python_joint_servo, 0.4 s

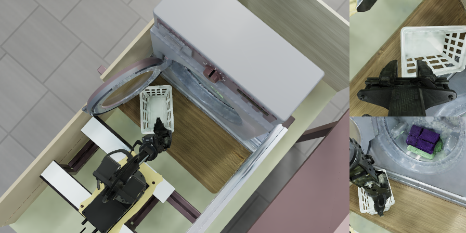R joints 7 -3 69 50 14 3, 170 48 91, 22 19 -96, 65 70 28, 31. Camera 113 -65 1412, 9 8 -99, 69 -72 0
arm.servo_j([0.126, -0.053, 1.208, 0.865, 0.239, 0.048])
arm.gripper.move(0.031)

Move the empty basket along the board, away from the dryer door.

arm.servo_j([0.135, -0.057, 1.220, 0.851, 0.250, 0.065])
